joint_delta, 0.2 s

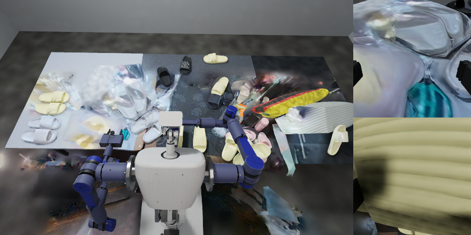R joints 23 95 7 -93 62 101 11, 313 -28 132, 10 -2 -99, 98 -14 10, 67. L joints 72 92 -80 -124 23 29 -16, 383 437 143, 94 1 -35, 0 -100 -2, 82. Camera -183 -27 1412, 48 0 -88, 1 -100 1

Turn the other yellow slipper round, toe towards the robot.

R478484468501477457425460
